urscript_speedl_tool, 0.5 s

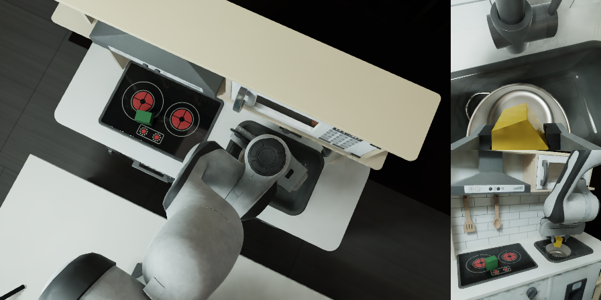R 107 1017 142, 11 98 14, 79 0 -62, 38. Camera 1055, 0 99 16, 100 0 0

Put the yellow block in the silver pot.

speedl(in_tool([-0.006, -0.003, 0.071, 0.00, 0.00, 0.00]), a=5)
rq_move(146)
